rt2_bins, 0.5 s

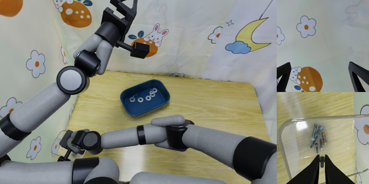R 192 372 59, 7 29 -95, 26 92 30, 8. L 454 143 547, 92 -39 8, 23 34 -91, 89. Camera 9 79 830, 53 4 -84, 8 -100 0

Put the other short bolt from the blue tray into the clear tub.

0 128 133 116 128 128 128 255 128 128 128 128 128 128 3
